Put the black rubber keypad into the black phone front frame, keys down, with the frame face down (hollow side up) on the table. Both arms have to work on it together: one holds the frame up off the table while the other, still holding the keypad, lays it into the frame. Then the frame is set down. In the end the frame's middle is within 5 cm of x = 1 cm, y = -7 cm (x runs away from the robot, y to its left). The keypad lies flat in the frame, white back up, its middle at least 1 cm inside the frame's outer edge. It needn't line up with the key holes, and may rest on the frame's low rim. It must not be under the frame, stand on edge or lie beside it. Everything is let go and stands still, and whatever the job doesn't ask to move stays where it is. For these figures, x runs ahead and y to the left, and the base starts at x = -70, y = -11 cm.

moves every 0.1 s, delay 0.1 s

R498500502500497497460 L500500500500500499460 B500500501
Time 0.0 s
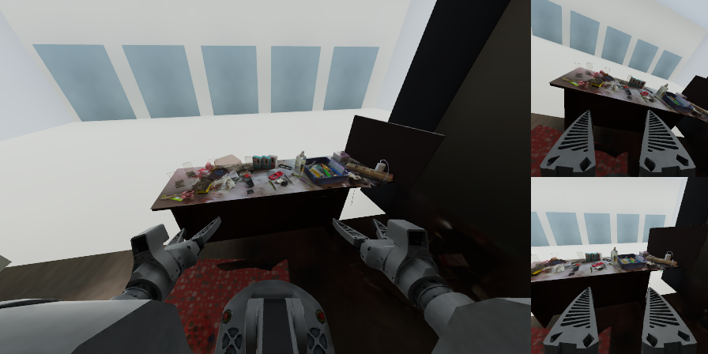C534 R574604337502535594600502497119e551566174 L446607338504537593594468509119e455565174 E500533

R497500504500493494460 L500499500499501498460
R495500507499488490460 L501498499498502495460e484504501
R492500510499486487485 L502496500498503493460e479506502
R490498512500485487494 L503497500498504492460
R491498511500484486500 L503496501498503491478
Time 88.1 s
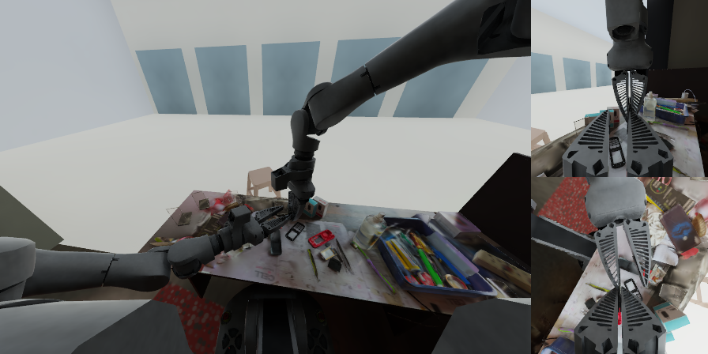C533 R525612348496600493464505593003e589488312 L518607352583509555555499417040e387549280 E500533

R499498512503500500500 L509498487501504500505
R499498512503501501500 L509497487501504499505
R499497512503501501500 L509497487501504499505
R499498512503500501500 L509498487501504500505
R499498512503500500500 L509498487501504500505
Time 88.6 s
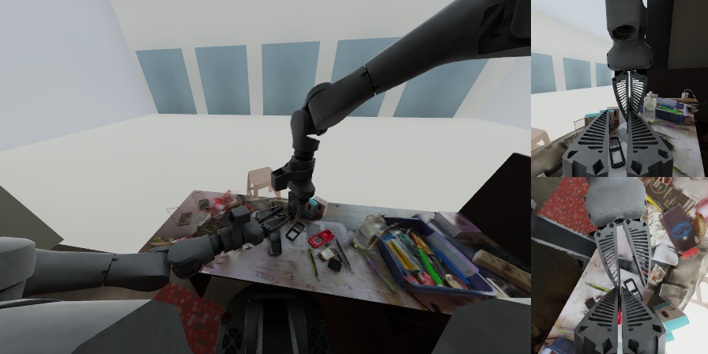C533 R525612348496600493464505593003e589488312 L518607352583509555555499417040e387549280 E500533

R499498512503500500500 L509498487501504500505
R499498512503500501500 L509498487501505500505
R499498512503501501500 L509498487501505500505
R499498512503501501500 L509498487501504500505
R499498511503500500500 L509498486500504500505
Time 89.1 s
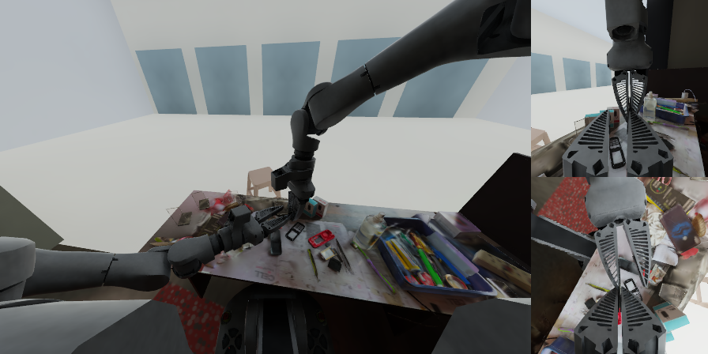C533 R525612348496600493464505593004e589488312 L518607352583509555555499416040e387549280 E500533

R499498511503500500500 L509498486500504500505
R499498512504500500500 L509498487501504499505
R499498512504501501500 L509498487501504499505
R499498512503501501500 L510498487501504499505
R499497512503501501500 L510497487501504500505
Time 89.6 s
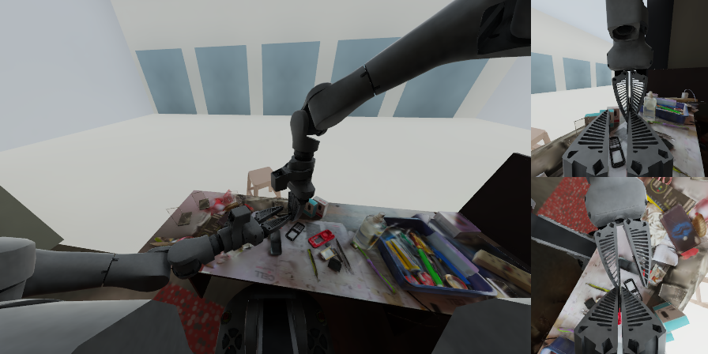C533 R525612348496600494464505593003e589488312 L518607352583509555555499417040e387549280 E500533

R499497512503500500500 L509497487501504500505
R499498511503500500500 L509498487501505500505
R499498512503501501500 L509497487501505500505
R499497512503501501500 L509497487501504500505
R499498511503500500500 L509498487501504499505
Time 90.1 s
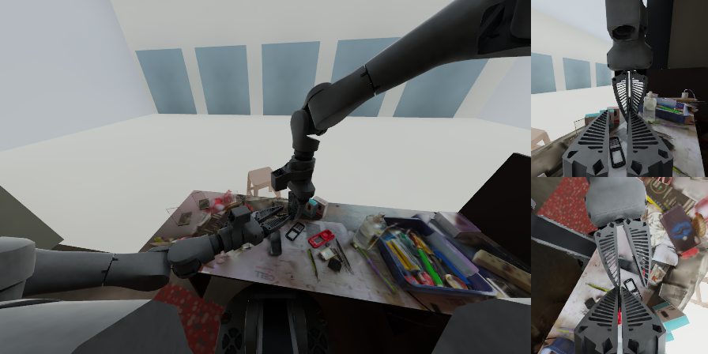C533 R525612348496600494464505593003e589488312 L518607352583509555555499416040e387549280 E500533

R499498511503500500500 L510498487501504499505
R499498512503501500500 L510498486501504500505
R499498511503501501500 L509497486500504500505
R499498511503501501500 L509497486501505500505
R499497512503500501500 L509497487501505499505
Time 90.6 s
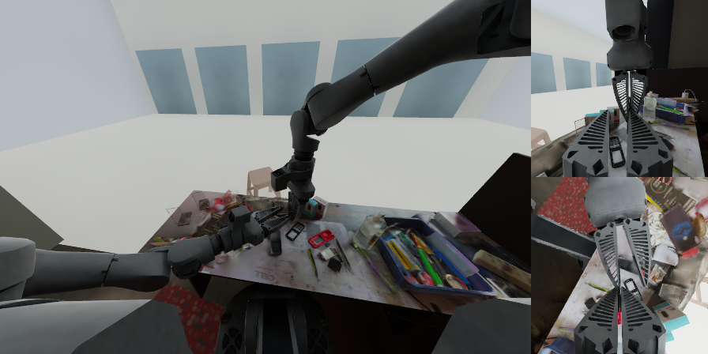C533 R525612348497600494464505593003e589488312 L518607352583509555555499417040e387549280 E500533

R499498512503500501500 L509498487501504499505
R499498512503501500500 L510498487501504499505
R499498512503501500500 L510498487500504500505
R499498512503500500500 L509498487500504500505
R499497512503501501500 L509497487501504500505
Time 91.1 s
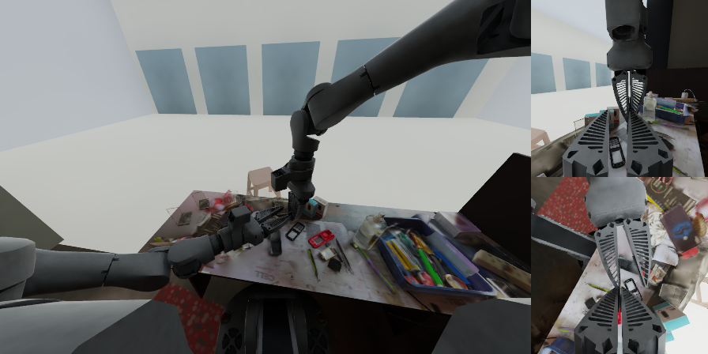C533 R525612348497600493464505593004e589488312 L518607352583509555555499416040e387549280 E500533

R498497512503501501500 L509497487501504499505
R498498512503501501500 L509497487501504499505
R499498512503500501500 L509498487501504500505
R499498512503500501500 L509498487501504500505
R499498512503501501500 L509498487501504500505
R499498512503501500500 L509498487501504500505
R499498511503500500500 L509498487501504500505
R499498511503500500500 L509498487501505500505
R499498511503501501500 L509498487501505499505
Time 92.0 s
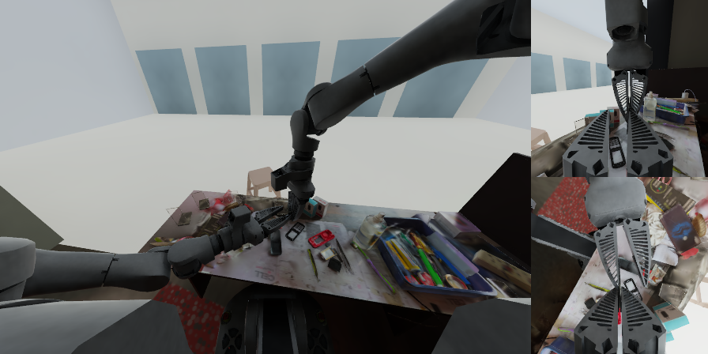C533 R525612348497600494464505593004e589488312 L518607352583509555555499417039e387549280 E500533

R499498511503501501500 L510498487501504499505
R499498511503501501500 L510498487500504500505
R499498511503500500500 L509498486500504500505
R499498511503500500500 L509498487500504500505
R499498512503501500500 L509498487501504499505
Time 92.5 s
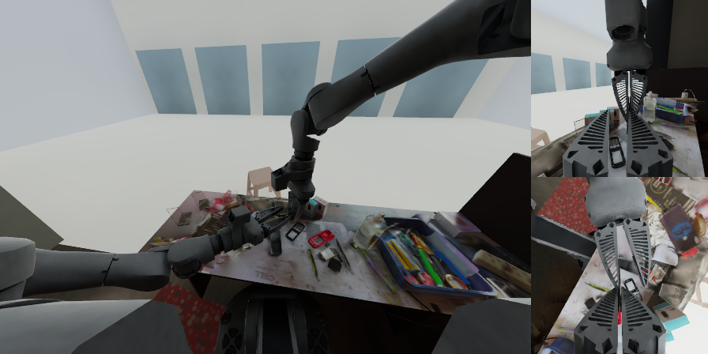C533 R525612348496600493464505593004e589488312 L518607352583509555555499416039e387549280 E500533

R499498512503501501500 L509497487501504499505
R499497511503501501500 L509497487500504500505
R499497511503501501500 L509497487500504500505
R499498512503500500500 L509498487501504499505
R499498512503500500500 L509498487501504499505
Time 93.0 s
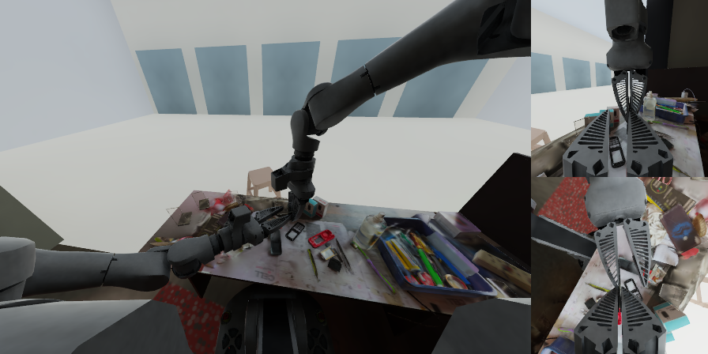C533 R525612348496600493464505593004e589488312 L518607352583509555555499416039e387549280 E500533

R499498512503501501500 L509497487501504499505
R499498512503501501500 L509497487501504500505
R499498511503501501500 L509498487501504500505
R499498511503500500500 L509498487501504500505
R499498512503500500500 L509498487501504500505
R499498511501500499500 L509498487501504500505
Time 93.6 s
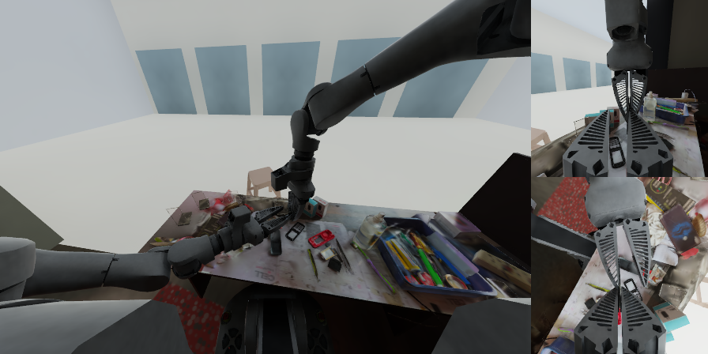C533 R525612348497600493464505593004e588489313 L518607352583509555555499417039e387549280 E500533

R499498510498500499500 L510497487501504499505
R499498510496500498500 L509498487501504500505
R499498511496500498504 L509498487501504500505
R498499512 L509498487501504500505
R498499512502500500504 L509499487501504500505
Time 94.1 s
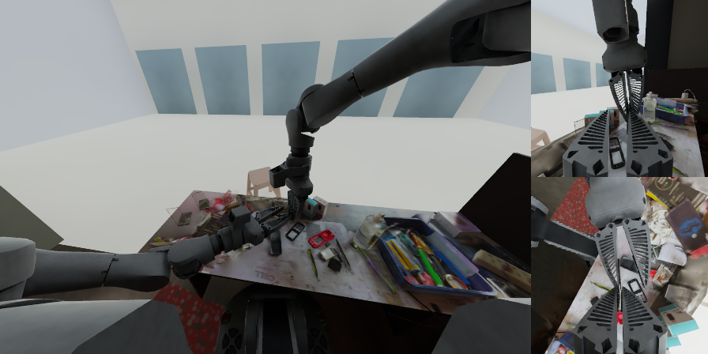C533 R525612348500599484464515592007e585490315 L518607352583509555555499417039e387549280 E500533

R499499511503500500500 L509498487501505500505
R499499511503500500500 L509498487501505500505
R499499511503500501500 L509498486501505500505
R499499511503500501500 L509498486500504500505
R499499511503500500500 L509498487500504500505
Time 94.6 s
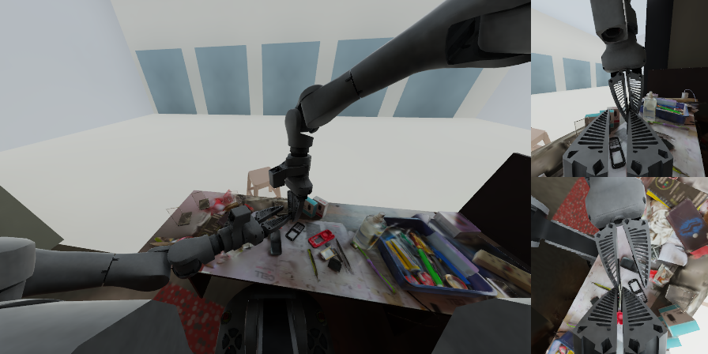C533 R525612348500599484464515592008e585491315 L518607352583509555555499416039e387549280 E500533

R499499512503500500500 L509498487501504499505
R499499512503500500500 L509498487501504499505
R499499511503500500500 L510498487500504499505
R499498511503500501500 L510498487501505500505
R499498512503500501500 L509498487501505500505
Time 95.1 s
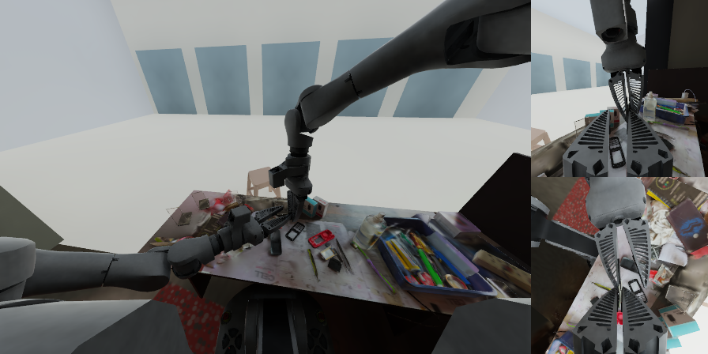C533 R525612348500599484464515592008e584491315 L518607352583509555555499417039e387549280 E500533

R499499511503500500500 L510498487500504500505
R499499511503500500500 L510498486500504500505
R499499512504500500500 L509498487500504499506
R499498512504500501500 L509498487501504499506
R499498512503500501500 L509498487501504499506
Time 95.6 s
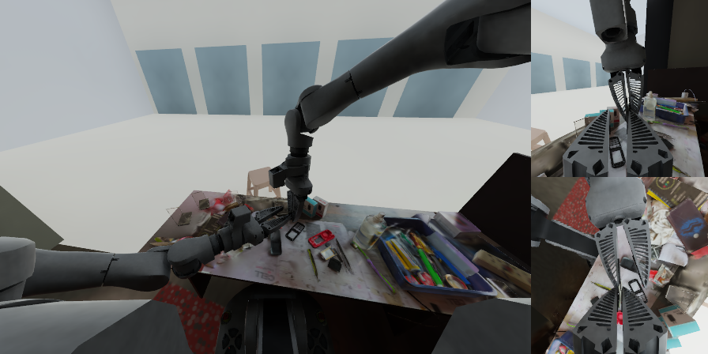C533 R525612348500599484463515592008e584491315 L518607352583509555555499416039e387549280 E500533

R499498511503500501500 L509497487501504499506
R499498511503500500500 L509497487501504500506
R499498511503500500500 L509498487501504500506
R499498511503500500500 L509498487501504500506
R499498511503501500500 L510498487501504500506
R499498512503501501500 L510498487501504500506
R499498511503501501500 L509498487501505500506
R499499511503500501500 L509498487501505500506
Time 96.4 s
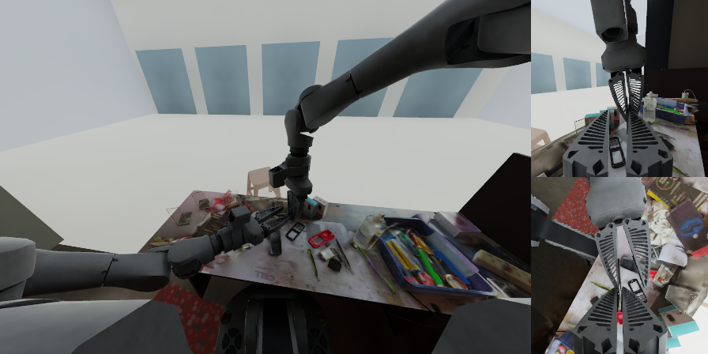C533 R525612348500599484463515592008e584491315 L518607352583509555555499417039e387549280 E500533

R499499511503500500500 L510498486501504500506
R499499511503500500500 L509498486500504500506
R499499511503500500500 L509498487500504500506
R499499511503501501500 L509498487501505499506
R499499511503501501500 L510498487501505499506
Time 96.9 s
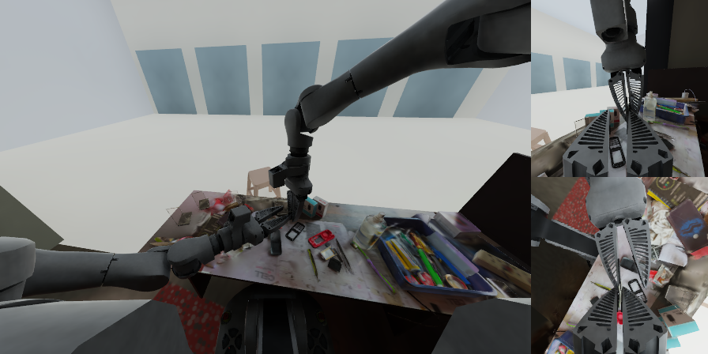C533 R525612348500599484463515592008e584491315 L518607352583509555555499417039e387549280 E500533

R499499511503501500500 L510498487500504499506
R499499511503500500500 L509498486500504500506
R499499511503500500500 L509498486500504500506
R499499511503501501500 L509498487500504499506
R499499512503501501500 L509498487501504499506
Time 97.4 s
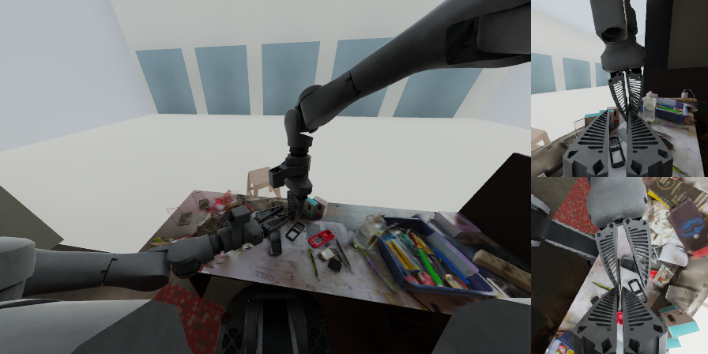C533 R525612348500599484463515592008e584491315 L518607352583509554555499416039e387549280 E500533

R499499512503501501500 L509498487501504499506
R499499512503500501500 L509498487500504500506
R499499512503500500500 L509498487500504500506
R499499512503501500500 L509498487501504500506
R499499512504501500500 L509498487501504499506
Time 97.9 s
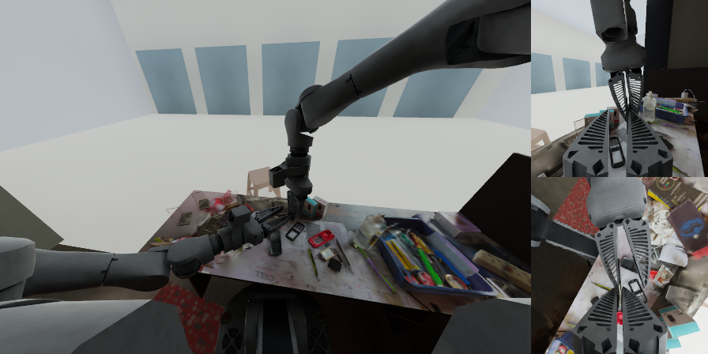C533 R525612348500599484463515592008e585491315 L518607352583509555555499416039e387549280 E500533

R499499512504501501500 L510498487501504499506
R499498511503500501500 L510498487501504500506
R499498511 L509497487501504500506
R499498511503500500500 L509497487501504500506
R499498511503501500500 L509497487501504500506
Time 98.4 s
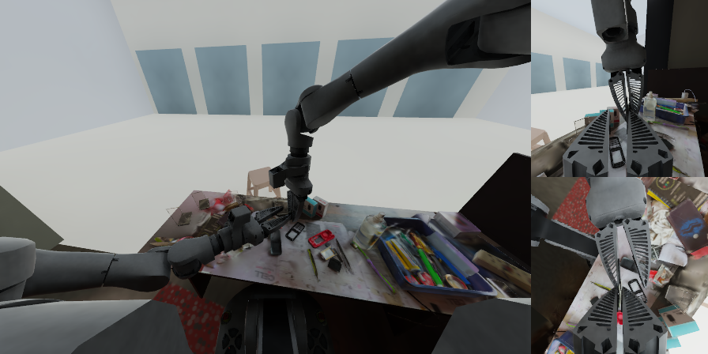C533 R525612348500599484463515592008e585491315 L518607352583509555555499417039e387549280 E500533

R499498511503501501500 L510497487501504500506
R499498511503501501500 L510497487501505499506
R499498511503501501500 L509497487501505499506
R499498511503500500500 L509497487501504500506
R499498511503500500500 L509497487501504500506
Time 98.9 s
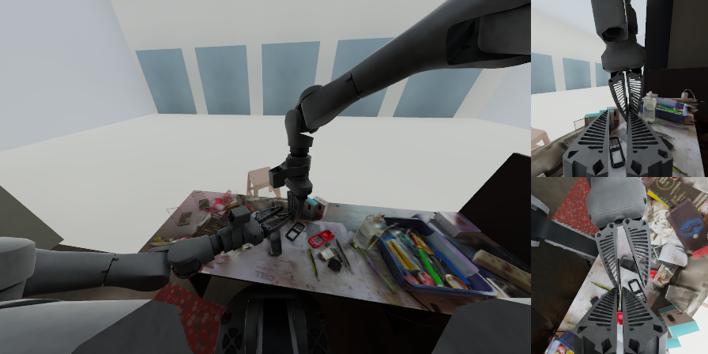C533 R525612348500599484463515592008e585491315 L518607352583509555555499416039e387549280 E500533

R499498512503501501500 L509497487501504500506
R499498512503501501500 L510497487501504499506
R499498511503501501500 L510497487501504499506
R499498511503500500500 L509498487501504500506
R499498511503500500500 L509498487501504500506
R499498511503501500500 L509498487501504500506
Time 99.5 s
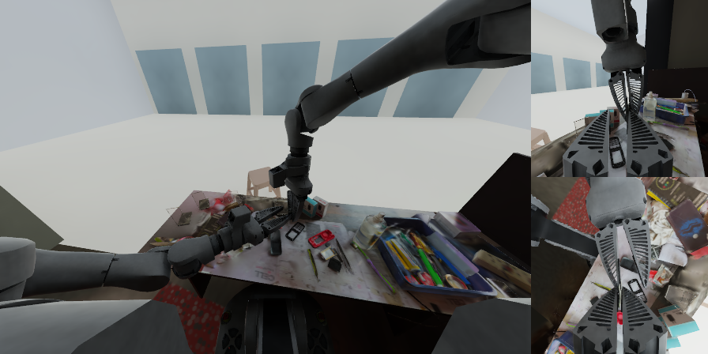C533 R525612348500599484463515592008e585491315 L518607352583509555555499417039e387549280 E500533

R499498511503501501500 L510497487501505500506
R499498511503501501500 L510497487501505500506
R499498511503500501500 L509498486501504500506
R499499511503500500500 L509498486500504499506
R499499511503500500500 L509498486500504499506
R499498511503500500500 L509498486501504499506
